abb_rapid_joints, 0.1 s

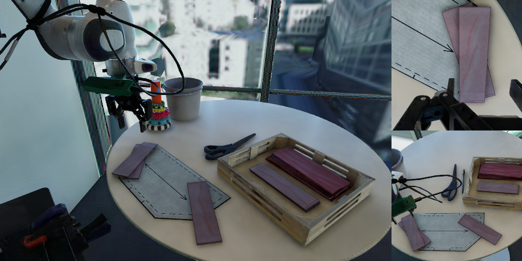R joints 15 9 9 -137 -3 147 -5, 457 206 117, 0 -1 -100, -54 84 0, 70. Camera 202 -431 463, 54 69 -47, 78 -62 -1
MoveAbsJ [15.3,9.5,9.0,-137.5,-2.7,147.4,-4.9], vmax, fine, tool0;
g_MoveTo 70.0;

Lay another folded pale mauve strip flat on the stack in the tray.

MoveAbsJ [15.5,14.5,8.3,-138.2,-4.3,153.4,-4.1], vmax, fine, tool0;
g_MoveTo 69.4;
